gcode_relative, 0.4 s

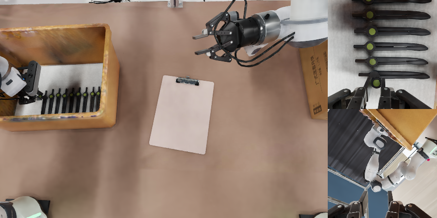R 498 -75 343, -37 92 11, -71 -20 -68, 38. L 459 555 47, 0 -1 -100, -100 -7 0, 20. Camera 134 -24 853, 33 7 -94, 4 -100 -6

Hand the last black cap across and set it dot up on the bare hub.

T1 G91 G1 X0.0 Y0.0 Z0.0 A0.0 B0.0 C0.0 S37.9
T2 G91 G1 X-1.0 Y-1.5 Z-7.4 A0.0 B0.0 C0.0 S0.3
